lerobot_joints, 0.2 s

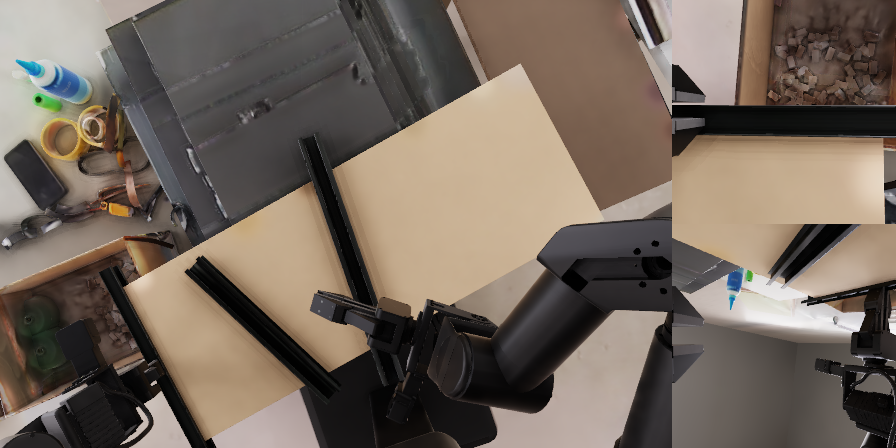R joints -113 -22 142 -157 -39 61 -69, 298 29 174, 58 81 -12, -2 16 99, 14. L joints 14 111 -14 -127 150 34 46, 265 363 36, 0 1 -100, 16 -99 -1, 13. Camera 401 -39 910, 0 2 -100, -33 -94 -2
{"right_j1.pos": -113.1, "right_j2.pos": -22.1, "right_j3.pos": 142.0, "right_j4.pos": -157.0, "right_j5.pos": -39.1, "right_j6.pos": 60.5, "right_j7.pos": -68.8, "right_grip.pos": 13, "left_j1.pos": 13.5, "left_j2.pos": 111.5, "left_j3.pos": -14.5, "left_j4.pos": -127.4, "left_j5.pos": 149.6, "left_j6.pos": 33.7, "left_j7.pos": 45.7, "left_grip.pos": 12}

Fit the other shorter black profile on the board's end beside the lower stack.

{"right_j1.pos": -113.1, "right_j2.pos": -22.1, "right_j3.pos": 142.0, "right_j4.pos": -157.0, "right_j5.pos": -39.1, "right_j6.pos": 60.5, "right_j7.pos": -68.8, "right_grip.pos": 13, "left_j1.pos": 10.2, "left_j2.pos": 113.9, "left_j3.pos": -16.1, "left_j4.pos": -128.0, "left_j5.pos": 151.5, "left_j6.pos": 34.8, "left_j7.pos": 45.0, "left_grip.pos": 17}
